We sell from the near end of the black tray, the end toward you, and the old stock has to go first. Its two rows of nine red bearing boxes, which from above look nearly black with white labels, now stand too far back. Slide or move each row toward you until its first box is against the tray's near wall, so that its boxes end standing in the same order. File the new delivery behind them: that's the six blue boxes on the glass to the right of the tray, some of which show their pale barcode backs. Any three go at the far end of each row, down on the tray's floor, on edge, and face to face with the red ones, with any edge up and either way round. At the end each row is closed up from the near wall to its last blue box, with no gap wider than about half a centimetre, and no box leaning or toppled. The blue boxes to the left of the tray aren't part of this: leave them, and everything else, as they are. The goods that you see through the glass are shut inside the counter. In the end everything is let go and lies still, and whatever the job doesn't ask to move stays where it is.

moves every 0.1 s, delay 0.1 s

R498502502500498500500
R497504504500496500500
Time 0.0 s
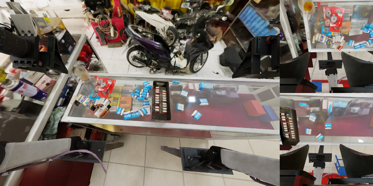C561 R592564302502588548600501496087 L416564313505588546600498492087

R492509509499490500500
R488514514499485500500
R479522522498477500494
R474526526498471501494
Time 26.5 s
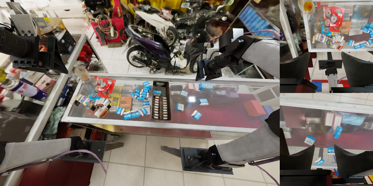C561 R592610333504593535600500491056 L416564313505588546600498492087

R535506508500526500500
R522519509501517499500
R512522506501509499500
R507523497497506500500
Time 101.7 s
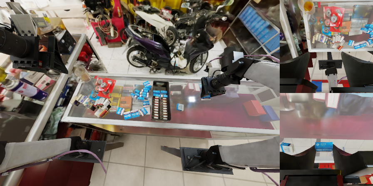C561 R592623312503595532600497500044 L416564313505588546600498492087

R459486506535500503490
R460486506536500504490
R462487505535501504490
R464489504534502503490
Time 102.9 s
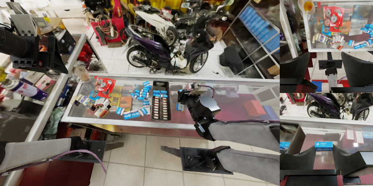C561 R563626321498522597600499502044 L416564313505588546600498492087

R501519499
R501515500
R500508500
R500508498
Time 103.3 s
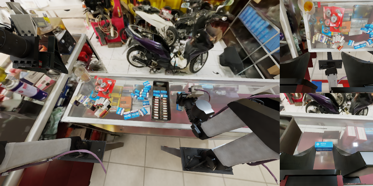C561 R563629321499520598600500501044 L416564313505588546600498492087

R500507498497500499490
R500507498497500499490
R500507498497500499490
R500507498497500499490
R500507498497500499490
R500507498497500499490
R500506498
R500505498
R500505498498500500519
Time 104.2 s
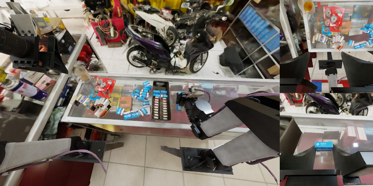C561 R563629321499520598600500501044 L416564313505588546600498492087

R500505498498500500519
R500504499498500500515
R499494502
R498494502
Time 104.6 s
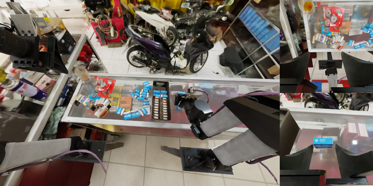C561 R563633320500525597600499500062 L416564313505588546600498492087

R498494502
R499494502
R499490503501500501500
R499485503499500501500
R498471504496500501500
R498459506494500501500
R496443509493497502500
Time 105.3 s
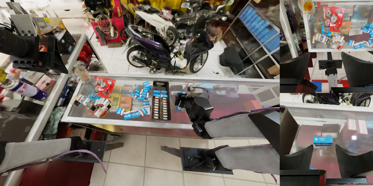C561 R564633316501541591600496500062 L416564313505588546600498492087

R494428516494494504500
R492430524497482505500
R490444524497469506500
R488466516493458502500
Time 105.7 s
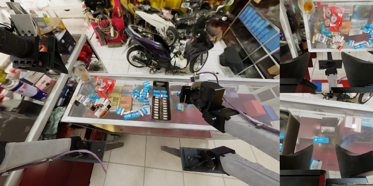C561 R566621317494560580600498509062 L416564313505588546600498492087

R482474512492450500500
R480474513494446497500
R482472516497445496500
R485472518501445493500
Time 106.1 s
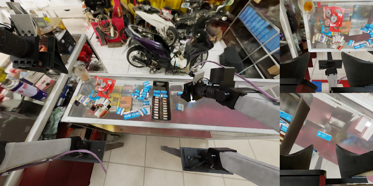C561 R564622314463579549585508551062 L416564313505588546600498492087

R489474520504445492500
R493478521507446490500
R494481523509446489500
R495484522511448488500
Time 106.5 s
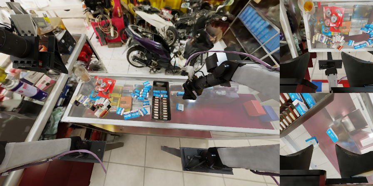C561 R563619313453587513550514585062 L416564313505588546600498492087

R495487520512450487500
R498497520513459488500
R500507521512468490500
R501518520510480494500
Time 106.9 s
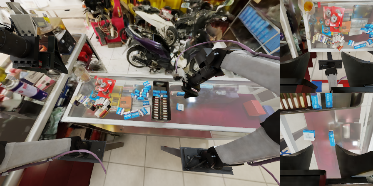C561 R562620314461592496510509599062 L416564313505588546600498492087

R500526519509488497500
R499523516507493499500
R498520506503496500500
R497510505503497501500
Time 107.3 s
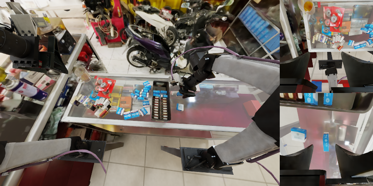C561 R563628318464593496502505600062 L416564313505588546600498492087

R497503505503498501500
R497499506504498501500
R497499506504498501500
R497499506504498501500
R496499506504498501500
R496498506504498501500
R496498506503498501500
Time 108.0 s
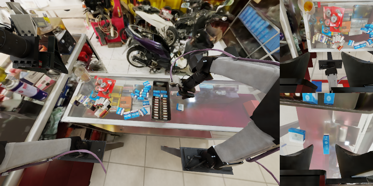C561 R563629317464593496502505600062 L416564313505588546600498492087

R497498506503498501500
R497498507504499501500
R497498508504499501500
R497497507504499501500
R496497506504499501500
R496497506504499502500
R496497506503499502500
R496497506504499502500
R497497507504499502500
R496497506503499502500
R496497506504499502500
R496497507504499502500
R496497506503499502500
R497497506504499502500
R496497507504499502500
R497497506504499502500
R496497506504499502500
R496497506504499502460
R496497507504499502460
R497497507504499502460
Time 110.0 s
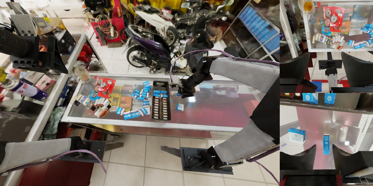C561 R563630317465593496501505600023 L416564313505588546600498492087

R497497507504499502477
R496497506503499502486
R496497506503499502486
R496497507504499502486
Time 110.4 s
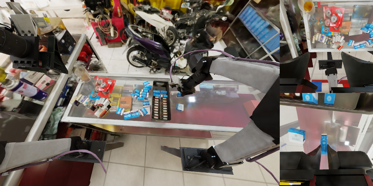C561 R563630317465593496501505600015 L416564313505588546600498492087

R496491508504499502490
R496485507504499502490
R496469508504499502490
R496452512506499502490
R485437522510500502490
R474430527512501502490
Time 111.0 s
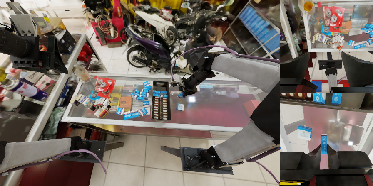C561 R563622315465593490501511599015 L416564313505588546600498492087

R456436529512503502490
R444447530510506502490
R438459527507508502490
R437468525503510502490
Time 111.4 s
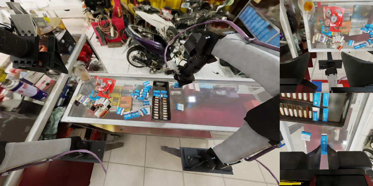C561 R546605323465594497500503600015 L416564313505588546600498492087

R445478522503511502490
R452485521504511502490
R471503514503509502490
R486518510503506502490
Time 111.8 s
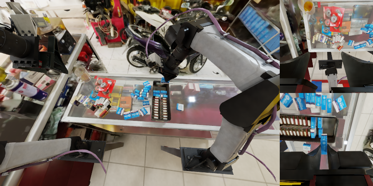C561 R530603327466594499507504600015 L416564313505588546600498492087

R495521507503504502490
R499517501501503501490
R498502503503502503490
R497494504504501503490
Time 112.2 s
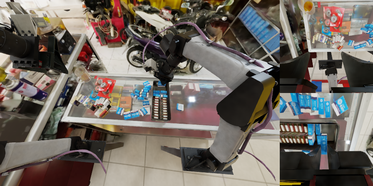C561 R530612327467594498510506599015 L416564313505588546600498492087

R496489505505501503490
R496488505505501504490
R497488506505501504490
R497487505505501503490
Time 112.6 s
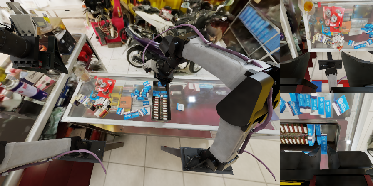C561 R530613327467594498510506599015 L416564313505588546600498492087

R496486505505500504490
R496486505505500504490
R496486506505500504490
R495486505505500504490
R495486505505500504490
R496486505505500504490
R496486506505500504490
R496486505505500504490
R495486505505500504490
R495486505505500504490
R496486505505500504490
R496486506505500504490
R495486505505500504490
R495486505505500504490
R496486506505500504490
R496487506505500504490
R495486505505500504490
R495486505505500504490
R496486505505500504490
R499493506505501504490
R502500507504501504490
R502517508500501505490
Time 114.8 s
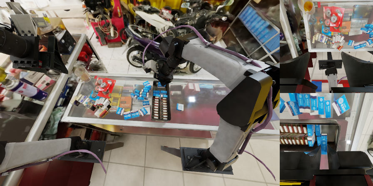C561 R530615327467594498511506599015 L416564313505588546600498492087

R502530510497502505490
R499530508492501506490
R497527503488500506490
R494515501490500507490
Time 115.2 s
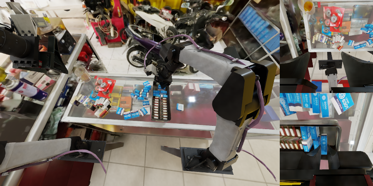C561 R533627326468594487513518597015 L416564313505588546600498492087

R490502504495500508490
R484492496500499509490
R480488487502497508490
R483488483502498507490
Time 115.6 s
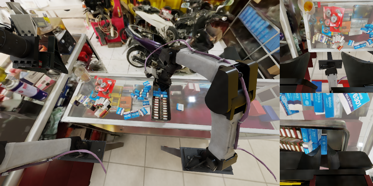C561 R532629324464592482513524596015 L416564313505588546600498492087

R485488482501498506490
R487488489501499506490
R487488490500500506490
R488488493502499504490
